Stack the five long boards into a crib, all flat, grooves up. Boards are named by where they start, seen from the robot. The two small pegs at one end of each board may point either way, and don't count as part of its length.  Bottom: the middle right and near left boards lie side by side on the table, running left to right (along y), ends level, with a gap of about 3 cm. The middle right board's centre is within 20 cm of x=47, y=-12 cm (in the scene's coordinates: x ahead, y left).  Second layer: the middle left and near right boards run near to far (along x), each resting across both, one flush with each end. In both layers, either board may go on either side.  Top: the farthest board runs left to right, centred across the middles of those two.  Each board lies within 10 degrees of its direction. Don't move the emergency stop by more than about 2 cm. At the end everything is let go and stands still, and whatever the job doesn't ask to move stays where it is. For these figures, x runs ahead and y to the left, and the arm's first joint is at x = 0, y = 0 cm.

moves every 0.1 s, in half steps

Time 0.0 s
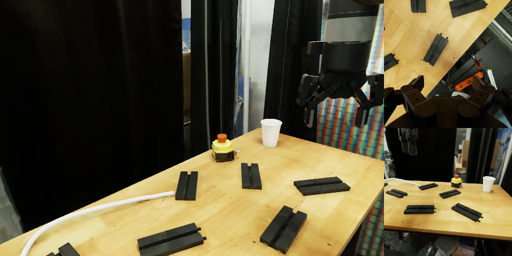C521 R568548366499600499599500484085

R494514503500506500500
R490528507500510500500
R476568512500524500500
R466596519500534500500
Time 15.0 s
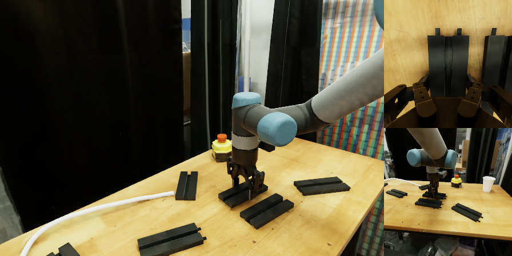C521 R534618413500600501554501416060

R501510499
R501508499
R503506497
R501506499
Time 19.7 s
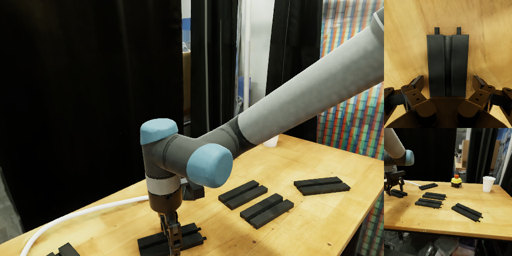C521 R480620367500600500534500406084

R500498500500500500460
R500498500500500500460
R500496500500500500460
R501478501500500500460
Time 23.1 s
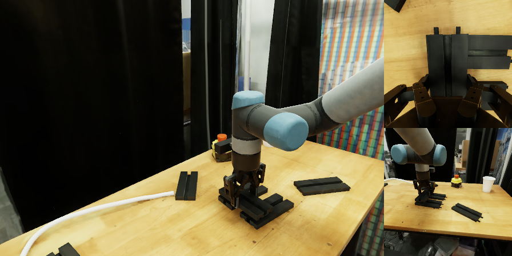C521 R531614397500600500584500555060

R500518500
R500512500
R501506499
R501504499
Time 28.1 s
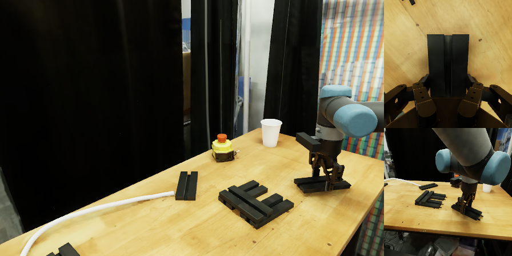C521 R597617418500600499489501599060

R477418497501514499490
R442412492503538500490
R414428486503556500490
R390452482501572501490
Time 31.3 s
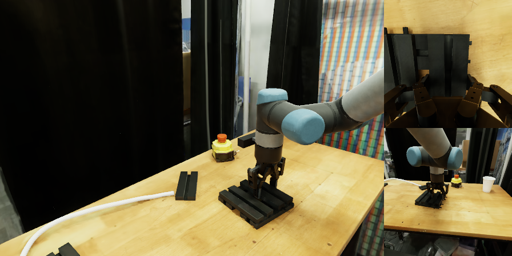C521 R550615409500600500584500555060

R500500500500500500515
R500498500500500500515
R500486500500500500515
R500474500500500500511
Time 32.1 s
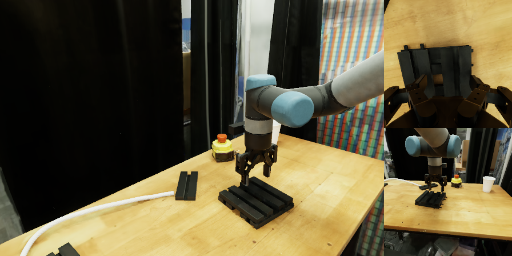C521 R543606411500600500588500548075

R367486547500542500510
R367492547500542500500
R367500547500542500500
R367504547500542500500
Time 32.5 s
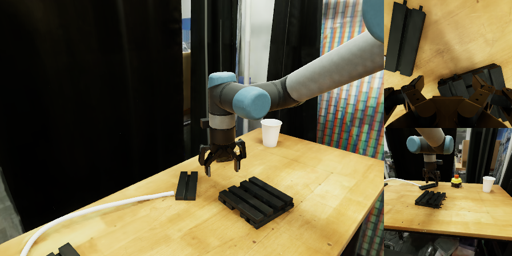C521 R518604419500600500597500523085

R371514545500540500500
R376520542500538500500
R401528536500532500500
R420530527500526500500
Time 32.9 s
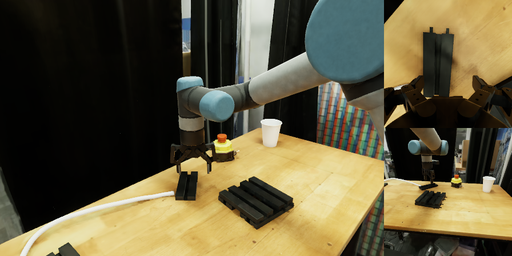C521 R495608427500600500600500497085

R455530516500514500500
R474526508500508500500
R493516504
R494506503
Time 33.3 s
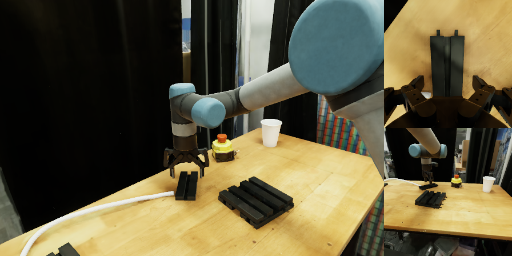C521 R490612428500600500600500492085

hold
hold
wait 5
R500512500
R500526500
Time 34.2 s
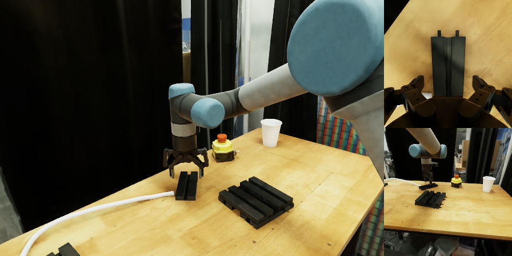C521 R490613429500600500600500492085

R500534500
R500536500
R501528499
R501522499
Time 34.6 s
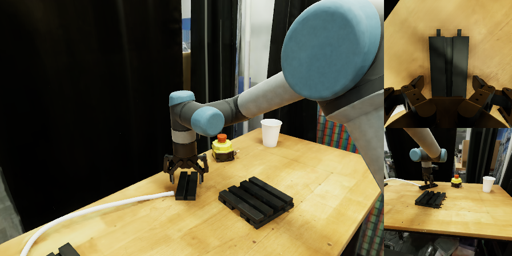C521 R490618429500600500600500492085

R503510497
R503506497
R503504497
hold
hold
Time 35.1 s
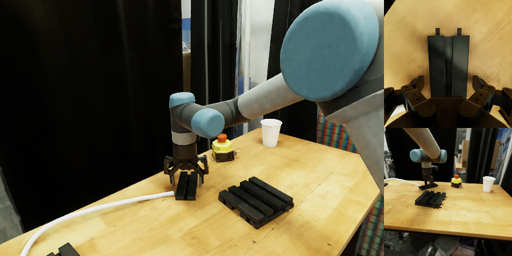C521 R490619429500600500600500492085

hold
hold
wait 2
R500498500500500500460
R500498500500500500460
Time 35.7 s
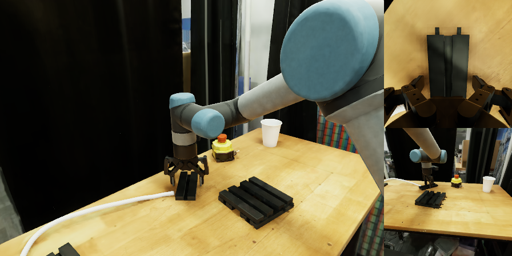C521 R490620429500600500600500492076

R500496500500500500460
R499496501500500500460
R500482500500500500460
R499468501500500500460
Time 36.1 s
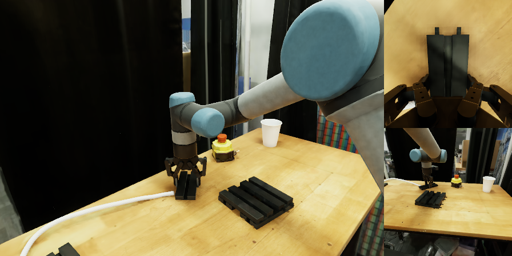C521 R490618428500600499600500492060

R510434496500504500460
R520408492501510501490
R557400472501530501490
R585414459501546501490
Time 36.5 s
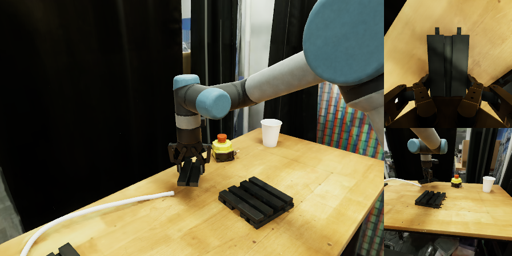C521 R496604425500600500598500481060

R612440443500558500490
R617456442500560500490
R621476438500562500490
R621486441500564500490
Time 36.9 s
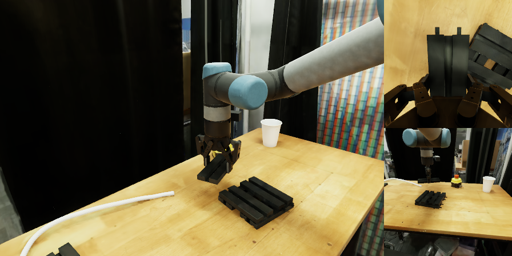C521 R517597414500600499584500446060

R618502441500562500490
R615512443500560500490
R592528454501548499490
R574536464501538499490
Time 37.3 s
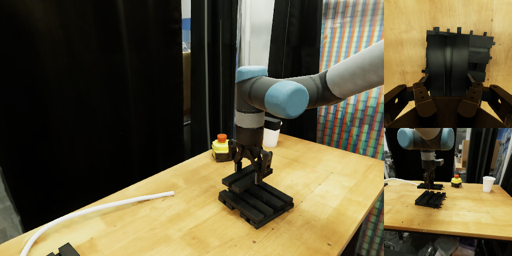C521 R536600405500600499560499420060

R540536481500520500490
R523528489501512501490
R504514499
R503506500
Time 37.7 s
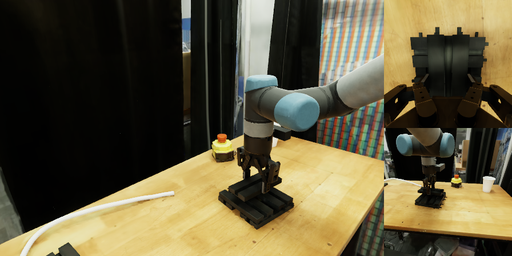C521 R540605403500600500554500416060

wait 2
R501508501
R501518501
R501528501
R501530501
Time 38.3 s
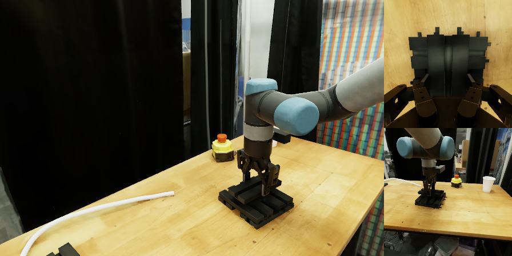C521 R540608403500600500554501416060

R503528500
R503524500
R501516499
R501512499
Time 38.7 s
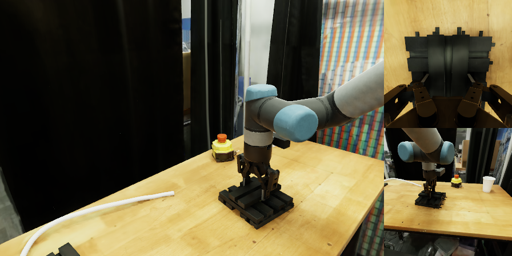C521 R540611403500600501554501416060

R501506499
R501506499
R500504500
R500504500
hold
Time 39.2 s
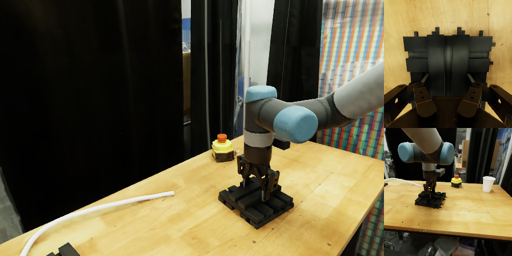C521 R540612403500600500554500416060

hold
hold
R500500500500500500515
R500500500500500500515
R500482500500500500515
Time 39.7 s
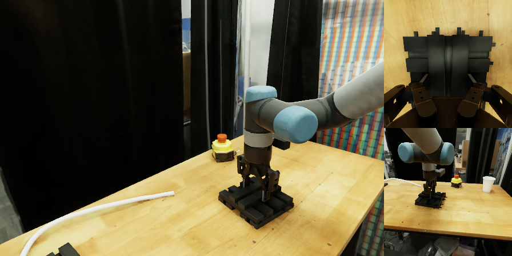C521 R540612403500600500554500416063

R500466500500500500512
R500420500
R500386500
R500368503500500500510
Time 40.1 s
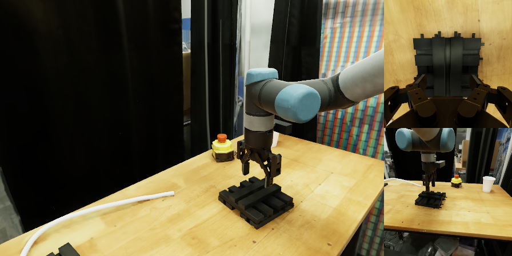C521 R541601402500600500554500416075

R500376503500500500510
R500410503500500500510
R499436501
R500472500
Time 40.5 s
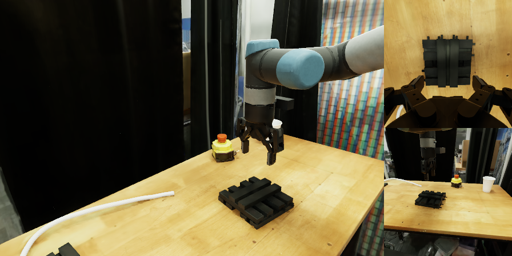C521 R540583403500600499554499416085

R500484500
R500494500
R501494501
R501494501
hold
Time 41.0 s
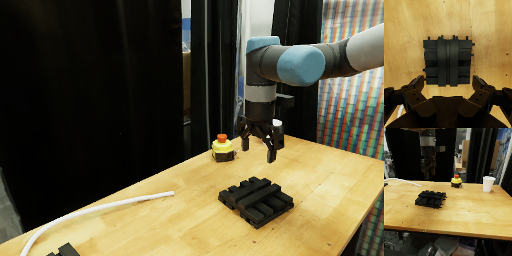C521 R541582403500600499554499416085

hold
hold
hold
hold
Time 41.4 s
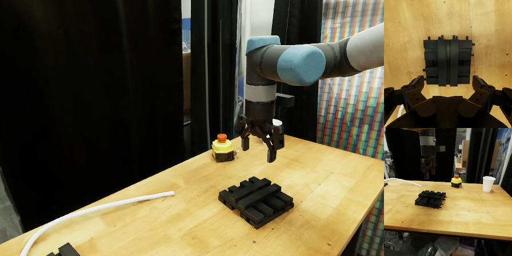C521 R541582403500600499554499416085

hold
hold
hold
hold
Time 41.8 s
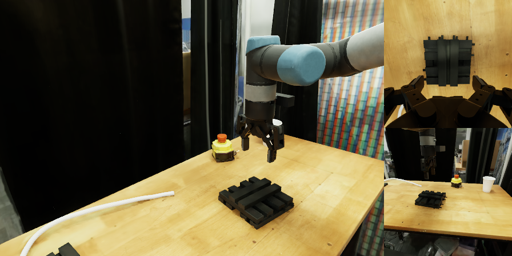C521 R541582403500600499554499416085

hold
hold
hold
hold
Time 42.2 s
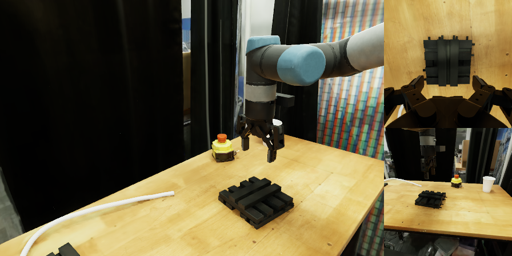C521 R541582403500600499554499416085

done
